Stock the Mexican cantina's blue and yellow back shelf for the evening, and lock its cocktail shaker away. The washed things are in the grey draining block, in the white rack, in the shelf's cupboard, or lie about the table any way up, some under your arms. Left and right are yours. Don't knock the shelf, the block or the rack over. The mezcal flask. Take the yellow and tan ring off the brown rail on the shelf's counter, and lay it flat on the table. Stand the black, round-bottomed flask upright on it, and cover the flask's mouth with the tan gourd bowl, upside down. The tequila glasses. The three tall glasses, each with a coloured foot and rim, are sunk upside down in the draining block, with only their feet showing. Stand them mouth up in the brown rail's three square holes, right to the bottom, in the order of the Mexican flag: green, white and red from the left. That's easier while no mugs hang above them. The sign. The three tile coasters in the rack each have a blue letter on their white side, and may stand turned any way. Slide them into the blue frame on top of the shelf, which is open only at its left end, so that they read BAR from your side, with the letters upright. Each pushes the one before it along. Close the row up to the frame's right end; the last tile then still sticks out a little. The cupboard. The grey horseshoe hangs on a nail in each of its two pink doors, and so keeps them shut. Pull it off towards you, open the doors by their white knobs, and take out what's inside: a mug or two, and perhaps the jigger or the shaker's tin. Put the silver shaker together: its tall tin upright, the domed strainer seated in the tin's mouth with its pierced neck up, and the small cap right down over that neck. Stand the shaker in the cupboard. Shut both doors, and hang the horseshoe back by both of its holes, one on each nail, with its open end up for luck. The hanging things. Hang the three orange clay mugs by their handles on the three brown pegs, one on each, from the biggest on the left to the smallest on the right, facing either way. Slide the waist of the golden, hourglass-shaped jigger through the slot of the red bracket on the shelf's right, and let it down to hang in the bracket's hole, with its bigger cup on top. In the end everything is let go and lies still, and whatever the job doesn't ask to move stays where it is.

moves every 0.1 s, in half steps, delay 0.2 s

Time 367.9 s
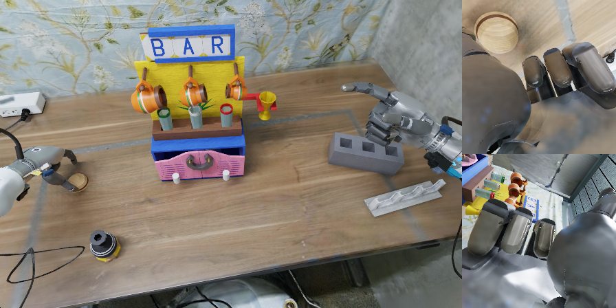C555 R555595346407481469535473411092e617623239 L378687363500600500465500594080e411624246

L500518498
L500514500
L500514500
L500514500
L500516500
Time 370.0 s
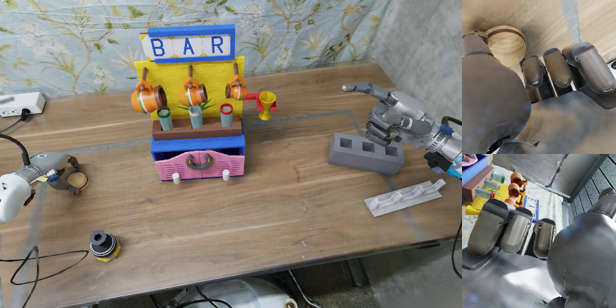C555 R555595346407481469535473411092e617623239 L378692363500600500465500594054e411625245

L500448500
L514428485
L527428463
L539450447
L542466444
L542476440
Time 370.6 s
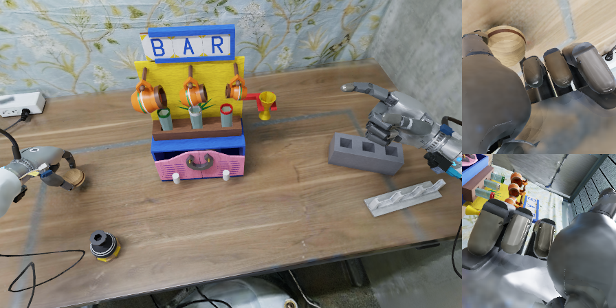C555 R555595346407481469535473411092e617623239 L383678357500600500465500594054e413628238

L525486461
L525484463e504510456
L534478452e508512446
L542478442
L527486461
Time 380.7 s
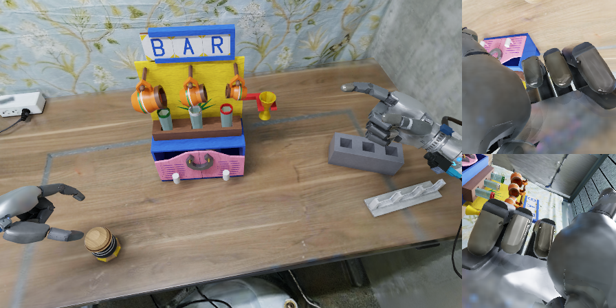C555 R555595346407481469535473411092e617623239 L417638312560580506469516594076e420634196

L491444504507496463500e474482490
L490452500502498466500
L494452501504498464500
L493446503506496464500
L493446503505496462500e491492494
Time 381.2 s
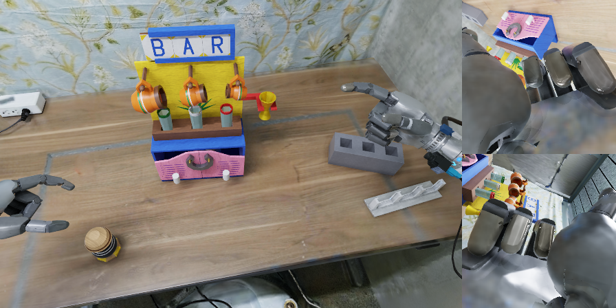C555 R555595346407481469535473411092e617623239 L417625312583555510474522594076e418632196

L495444503507498463500e486488489
L494454501504498464500
L496452501502498464500
L496446501504496464500
L498444502506496464500
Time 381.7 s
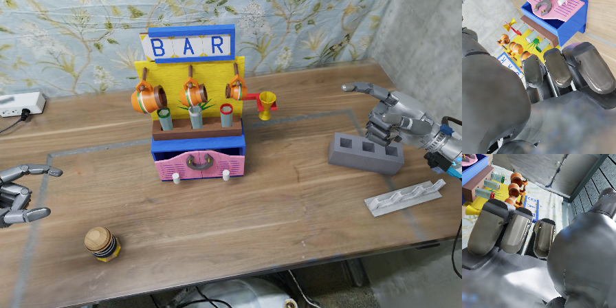C555 R555595346407481469535473411092e617623239 L417612312597521513482527594076e419633197

L498444502507498463500e511506498
L498444502507498463500e511506498
L498452502504498464500
L500450502504498464500
L498464502505498479500
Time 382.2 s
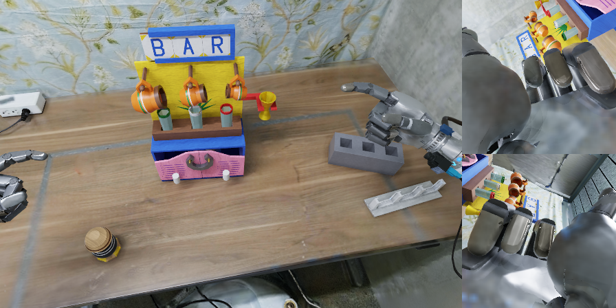C555 R555595346407481469535473411092e617623239 L417600312598490515489528595076e422635197

L498484500503498495500
L498492500
L498494500
L496496499
L496496499
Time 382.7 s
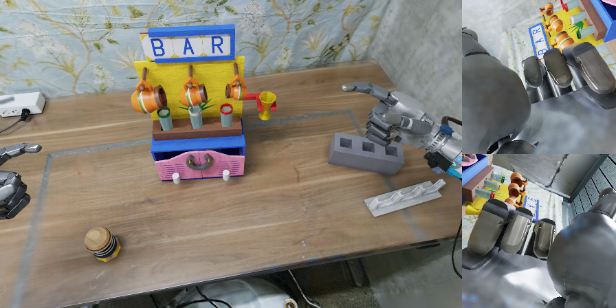C555 R555595346407481469535473411092e617623239 L417596312597481515491528596076e425637198

L496496501
L498496502
L498496500
L498496500
L498496500
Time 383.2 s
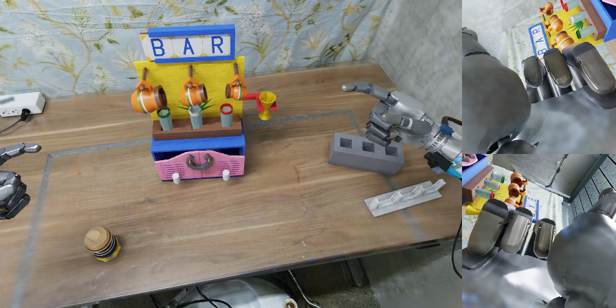C555 R555595346407481469535473411092e617623239 L417596312597481515490528596076e425637198

L498496500
L498496500
L498494500
L498496500
hold
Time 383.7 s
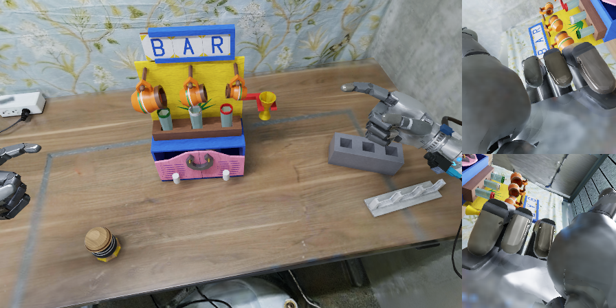C555 R555595346407481469535473411092e617623239 L417596312597481515490528596076e425637198

hold
hold
hold
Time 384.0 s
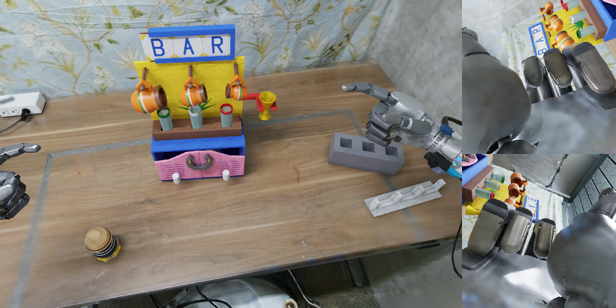C555 R555595346407481469535473411092e617623239 L417596312597481515490528596076e425637198

hold
hold
hold
hold
hold
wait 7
done
